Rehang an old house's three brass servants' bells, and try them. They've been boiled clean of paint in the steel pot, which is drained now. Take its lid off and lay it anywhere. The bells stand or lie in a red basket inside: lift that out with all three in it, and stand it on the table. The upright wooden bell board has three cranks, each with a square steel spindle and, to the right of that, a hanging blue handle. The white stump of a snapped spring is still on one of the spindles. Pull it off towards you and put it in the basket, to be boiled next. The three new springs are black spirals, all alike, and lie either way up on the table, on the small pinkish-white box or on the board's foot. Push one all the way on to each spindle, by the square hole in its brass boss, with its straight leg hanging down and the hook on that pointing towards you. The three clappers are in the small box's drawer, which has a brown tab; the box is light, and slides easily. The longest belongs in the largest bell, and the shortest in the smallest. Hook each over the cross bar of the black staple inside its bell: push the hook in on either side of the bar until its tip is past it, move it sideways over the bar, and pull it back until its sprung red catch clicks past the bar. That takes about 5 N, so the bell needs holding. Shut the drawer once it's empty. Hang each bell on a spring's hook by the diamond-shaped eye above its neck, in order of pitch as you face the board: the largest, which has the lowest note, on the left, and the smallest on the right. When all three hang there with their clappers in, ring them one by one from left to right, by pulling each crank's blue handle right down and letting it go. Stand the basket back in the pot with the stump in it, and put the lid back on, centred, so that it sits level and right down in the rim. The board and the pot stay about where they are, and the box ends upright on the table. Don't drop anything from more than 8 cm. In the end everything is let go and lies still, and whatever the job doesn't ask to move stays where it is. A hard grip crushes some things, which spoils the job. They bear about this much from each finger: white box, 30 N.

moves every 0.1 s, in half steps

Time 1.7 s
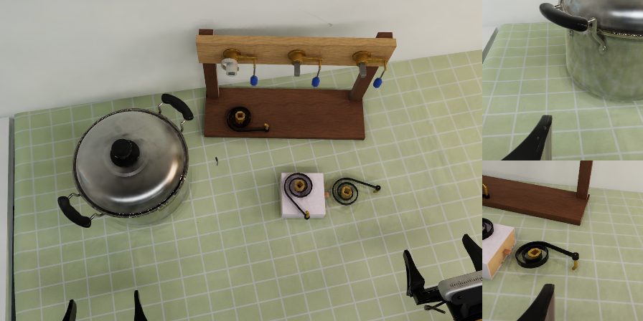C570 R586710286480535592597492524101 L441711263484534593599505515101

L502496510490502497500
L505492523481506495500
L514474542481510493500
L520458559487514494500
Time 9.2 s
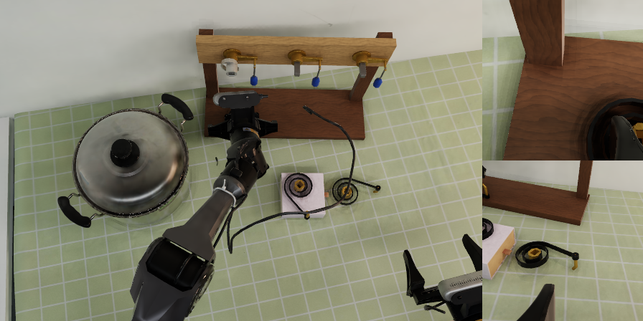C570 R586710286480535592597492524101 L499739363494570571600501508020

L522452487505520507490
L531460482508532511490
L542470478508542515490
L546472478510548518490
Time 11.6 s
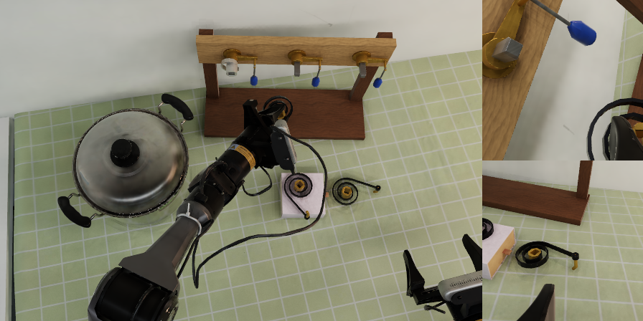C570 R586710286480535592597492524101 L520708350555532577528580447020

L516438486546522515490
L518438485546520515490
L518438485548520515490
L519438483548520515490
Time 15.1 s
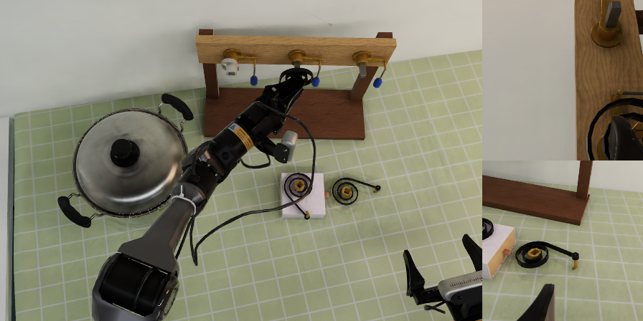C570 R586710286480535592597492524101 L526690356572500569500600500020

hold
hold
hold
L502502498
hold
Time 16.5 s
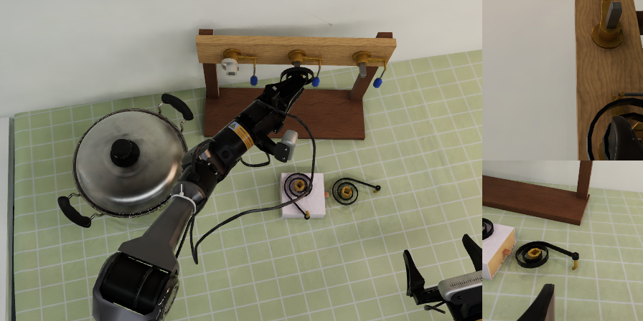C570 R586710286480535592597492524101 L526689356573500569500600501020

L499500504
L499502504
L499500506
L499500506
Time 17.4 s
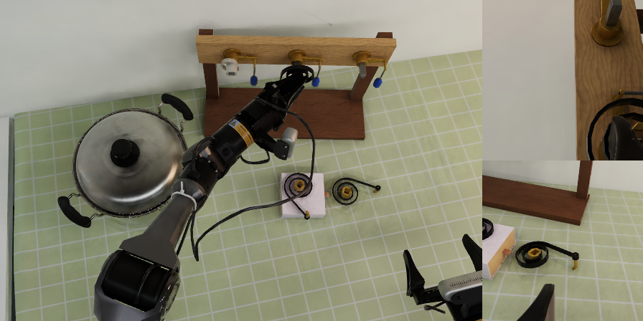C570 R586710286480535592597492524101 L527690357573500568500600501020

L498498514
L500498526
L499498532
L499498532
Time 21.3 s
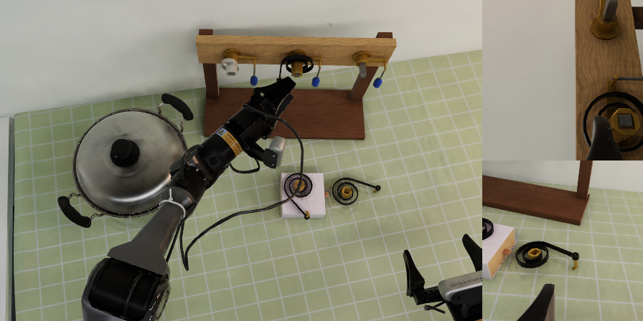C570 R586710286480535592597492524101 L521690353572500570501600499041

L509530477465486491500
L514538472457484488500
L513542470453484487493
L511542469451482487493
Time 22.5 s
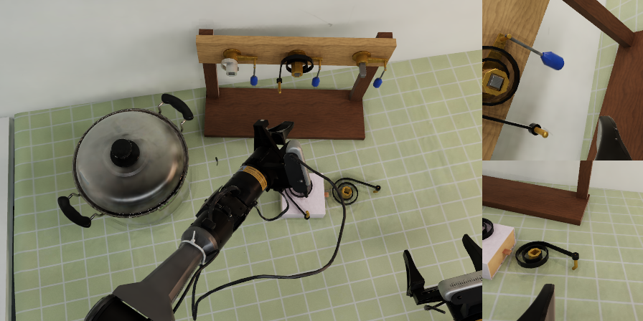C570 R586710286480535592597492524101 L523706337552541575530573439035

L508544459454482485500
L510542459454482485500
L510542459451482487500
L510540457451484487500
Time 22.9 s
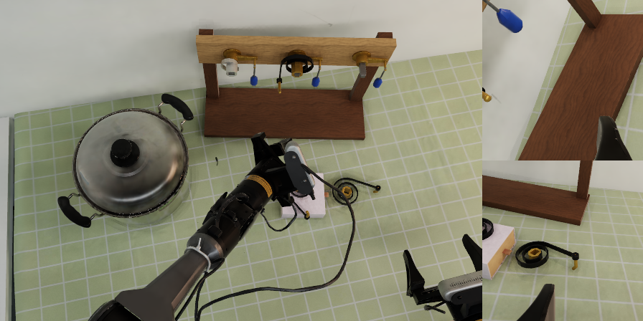C570 R586710286480535592597492524101 L524713331548556568542553427035

L510536457451484487500
L512532457454484485500
L512532457454484485500
L512530459458484486500
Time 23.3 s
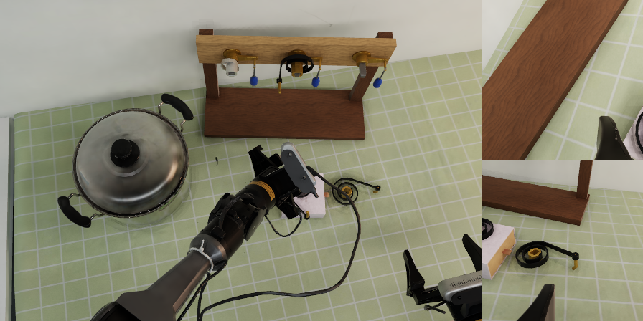C570 R586710286480535592597492524101 L524719324546568557554530421035

L513520470469488489500
L510518475473490492500
L509518477475492492500
L509518479475492492500
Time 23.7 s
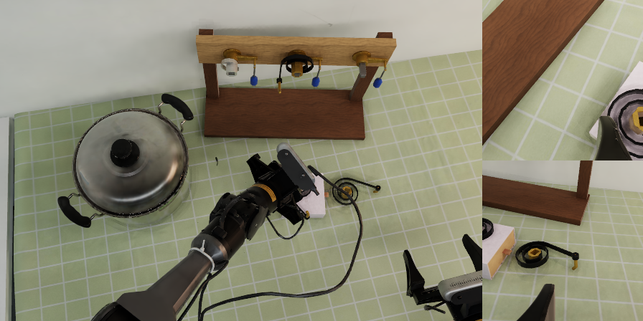C570 R586710286480535592597492524101 L524721320546574550560516422035

L507518481477492495500
L505518482479494495500
L504522484481494495500
L507522483480494497500
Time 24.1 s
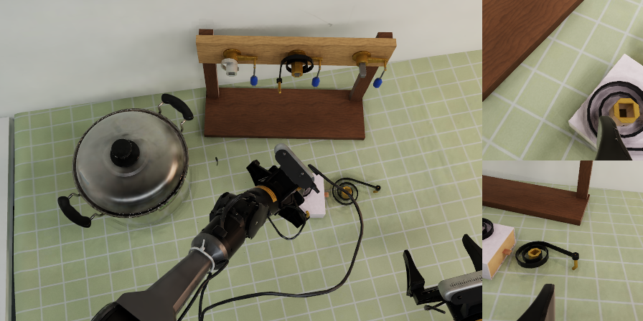C570 R586710286480535592597492524101 L525723317547576545564506423035

L506522485482496497500
L503518490486498500500
L503514494492500501500
L502510498
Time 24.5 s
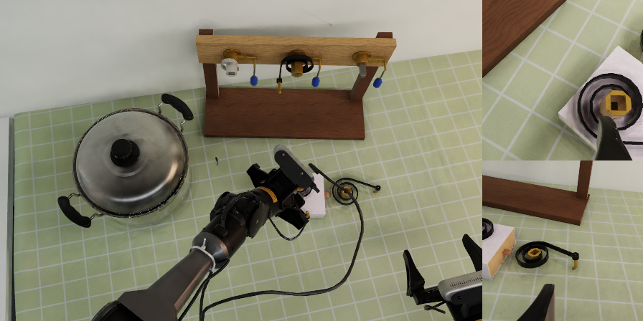C570 R586710286480535592597492524101 L525724316547578541565501424035

L502510498
L502510498
L502510500
L502508500
L502506498
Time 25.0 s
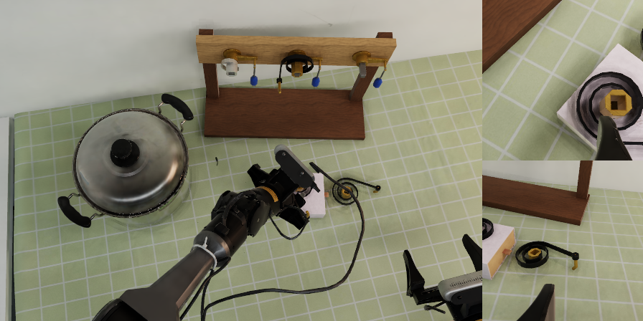C570 R586710286480535592597492524101 L526725316546579540565500424035

hold
hold
hold
L506514511
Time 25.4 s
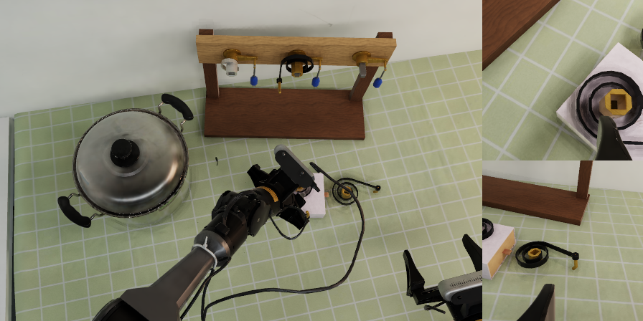C570 R586710286480535592597492524101 L526725316546579540566500425035

L513528522
L521536523502502500500
L527536522
L525528522
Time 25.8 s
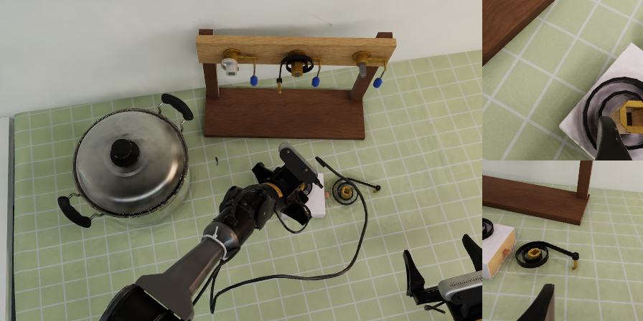C570 R586710286480535592597492524101 L528732319546580539566499425035

L523522520
L519510511
L513502506
L510496503505502497466
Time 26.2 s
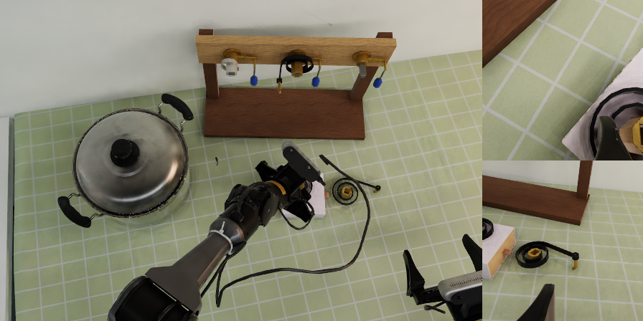C570 R586710286480535592597492524101 L530735321546580539566499425028

L508494501505502497466
L506494501504502499481
L506494501504500499481
L504494501502500498481
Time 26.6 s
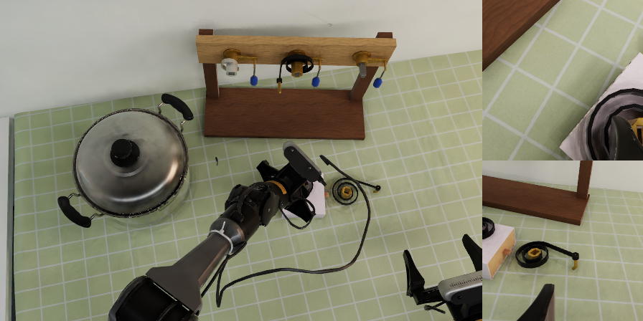C570 R586710286480535592597492524101 L530734321546579540565500424020

L502474500504502499490
L500454500
L505442509514508502490
L510436518526512504490
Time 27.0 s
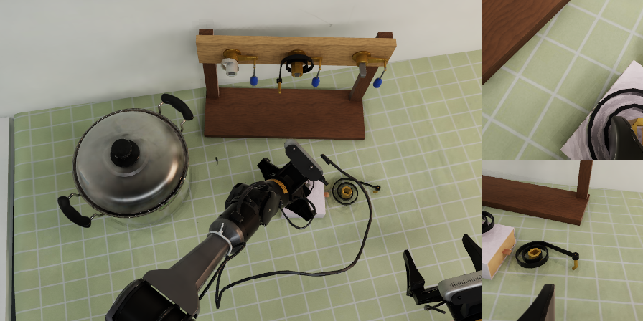C570 R586710286480535592597492524101 L531731322547578541563503423020

L515440524536518505490
L518444529542520506490
L520444531547522507490
L519444533549520509490
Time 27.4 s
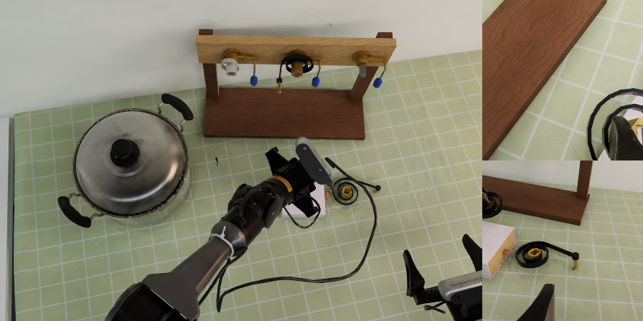C570 R586710286480535592597492524101 L534725326549571551554521419020

L520444531549520509490
L520444529547520509490
L520444527547520511490
L522444528547518511490
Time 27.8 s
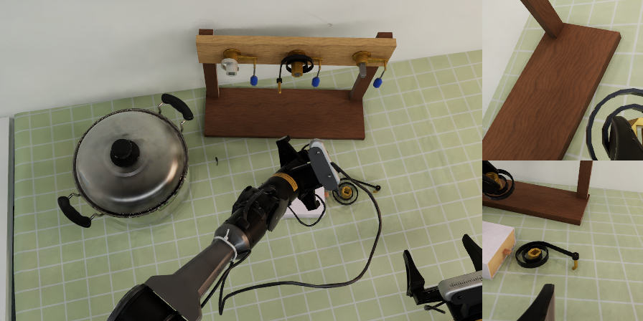C570 R586710286480535592597492524101 L537718331552560561542544421020

L524444528547516509490
L524444528549516511490
L526444528551516514490
L528444526551514514490
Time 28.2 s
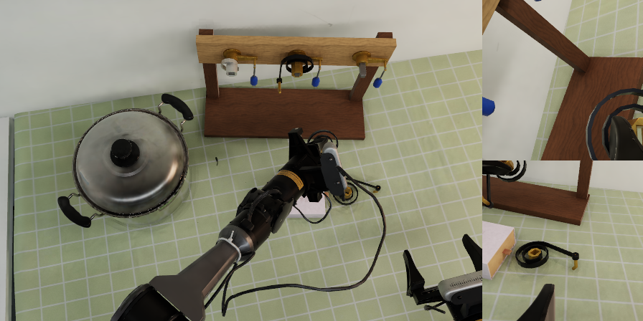C570 R586710286480535592597492524101 L540712335555547569530566431020

L531444525549512513490
L531444525549512511490
L531442523549510511490
L529442522549510511490
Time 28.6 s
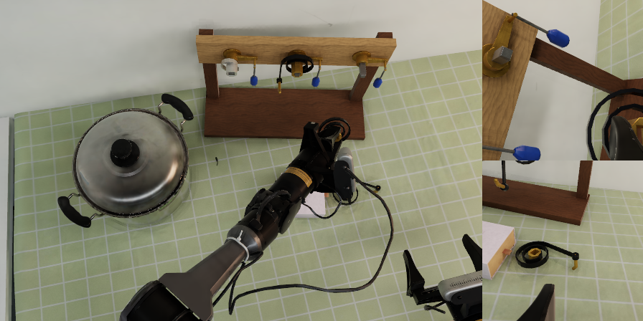C570 R586710286480535592597492524101 L545706338557533575520583448020

L532440519551510514490
L532440519549510513490
L532440517551508514490
L532440515550508516490
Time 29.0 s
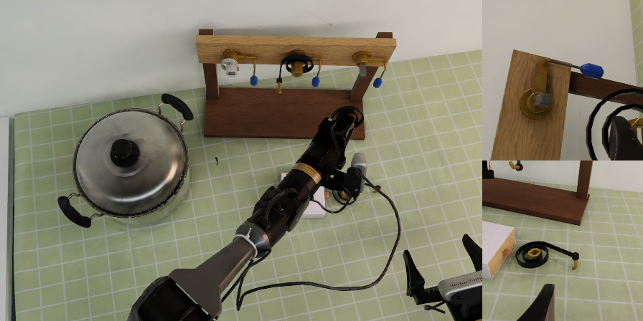C570 R586710286480535592597492524101 L550699342559519578510595469020

L532440513550508516490
L532440513551508514490
L525448520541506510490
L516456527529504506490
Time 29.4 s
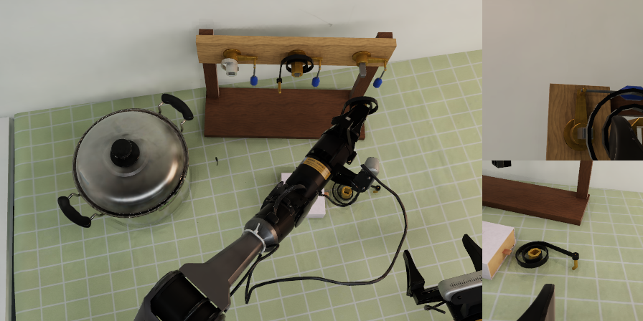C570 R586710286480535592597492524101 L555694344562506578501600492020

L508466527520502503490
L501472520514500502490
L497480522508500501490
L495482521
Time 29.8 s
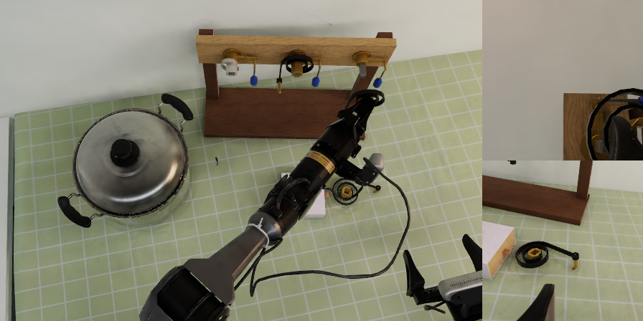C570 R586710286480535592597492524101 L557692347563502577499600498020

L495484523
L495486523
L495486523
L495486521
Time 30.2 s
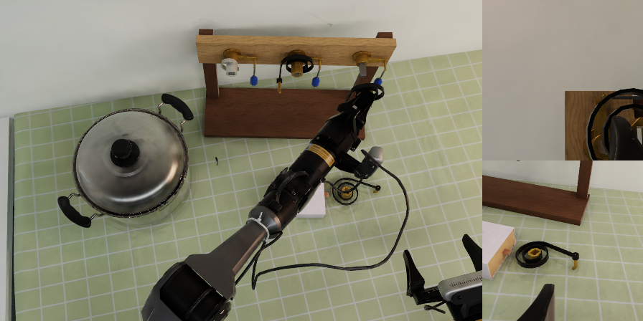C570 R586710286480535592597492524101 L557692350563502577499600498020

L494486515
L492486511
L493486507
L495484507
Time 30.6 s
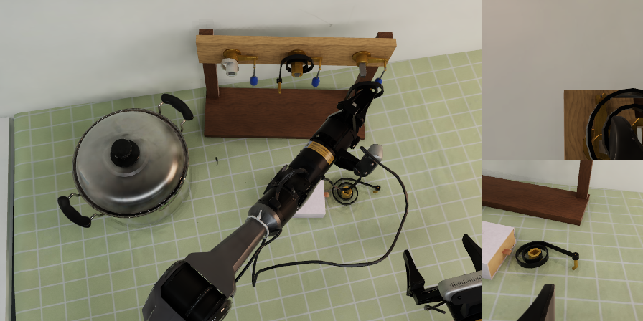C570 R586710286480535592597492524101 L557692351563502577498600498020

L495484507
L495484507
L495488505
L495492503
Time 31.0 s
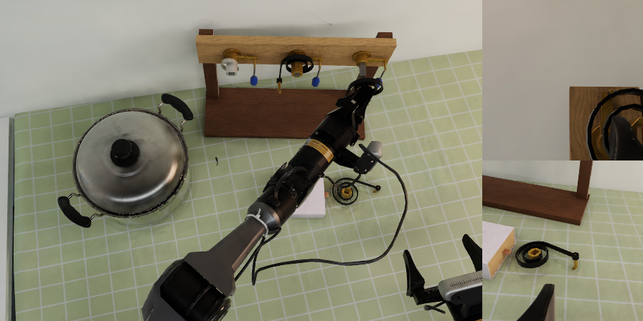C570 R586710286480535592597492524101 L556691352563502578499600498020

L498496500
L500496500
L500496500
L500496500
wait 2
L497496506500498498490
L496496512
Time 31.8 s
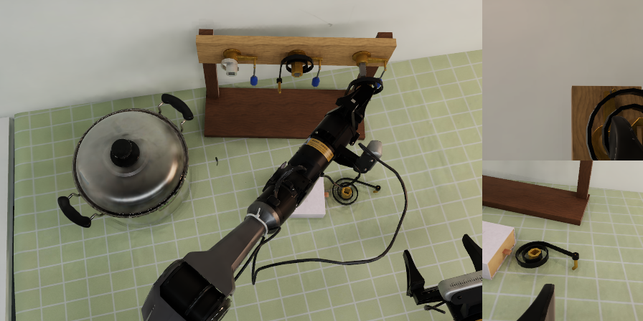C570 R586710286480535592597492524101 L556690352563501578500600499020

L496498514
L495502518498496500490
L495510518
L495512518
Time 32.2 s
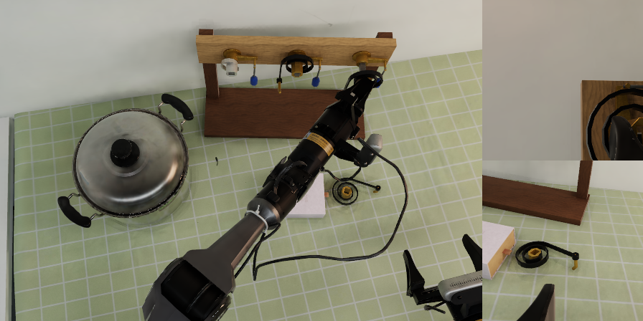C570 R586710286480535592597492524101 L556688354562500578501600499020

L496510512
L499510508
L499508504
L502510502
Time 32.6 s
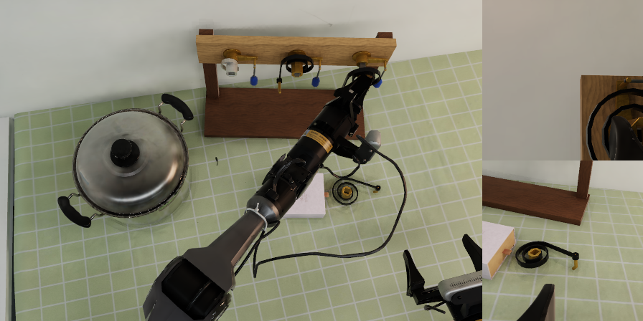C570 R586710286480535592597492524101 L555688356562501579500600499020

L502510500
L502510500
L500508500
L500506500
hold
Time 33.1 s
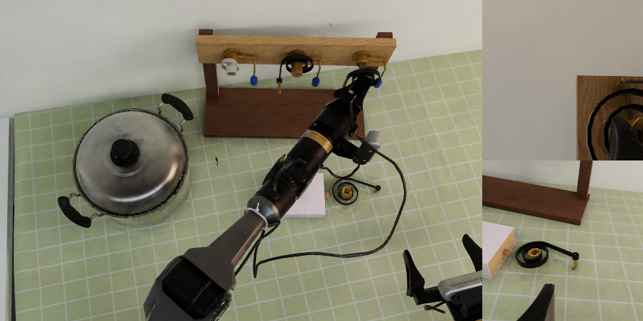C570 R586710286480535592597492524101 L555689356562501579500600498020

hold
L503502496
L505500493502498500490
L502502498
L497502504
L499500504
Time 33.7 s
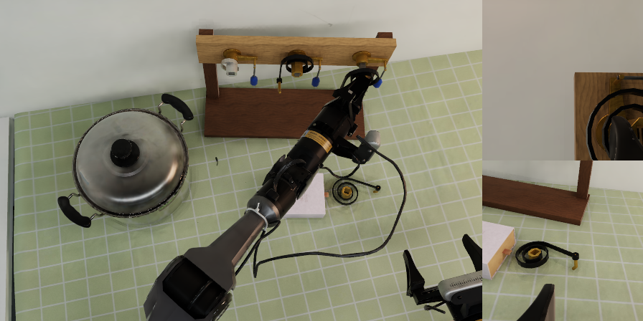C570 R586710286480535592597492524101 L555690356561501579499600499020

L501498504
L501498504
L502498502
L506498501
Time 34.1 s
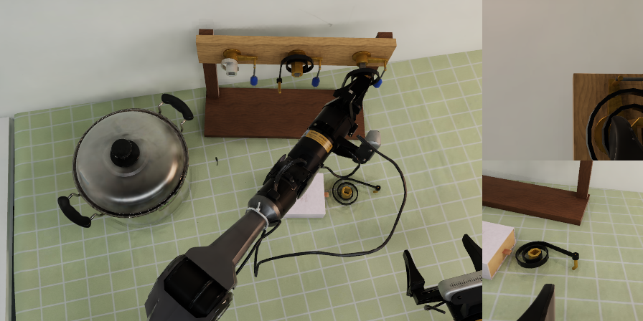C570 R586710286480535592597492524101 L555690356561501579500600499020

L510496498
L504492501
L498490502
L494492501
